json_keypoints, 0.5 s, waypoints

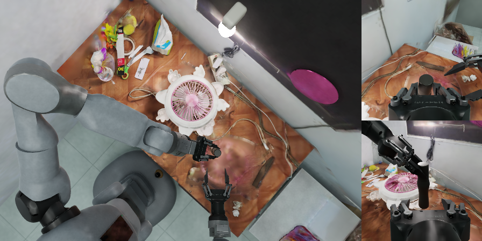R 444 -78 251, 58 70 -41, 77 -64 0, 70. L 490 -22 284, 47 -60 -65, -79 -62 0, 31. Camera 419 118 1197, 4 5 -100, 79 -61 0
{"right": {"points": [374.3, -162.0, 300.8, 409.8, -49.4, 251.0, 478.9, -106.9, 251.4]}, "left": {"points": [433.4, 50.0, 361.8, 469.3, -38.2, 284.4, 509.7, -6.6, 284.2]}}

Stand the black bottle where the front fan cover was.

{"right": {"points": [405.0, -128.0, 276.6, 440.0, -15.4, 226.0, 509.9, -73.7, 226.3]}, "left": {"points": [434.0, 46.0, 362.3, 482.4, -32.9, 285.2, 498.2, -20.6, 285.1]}}
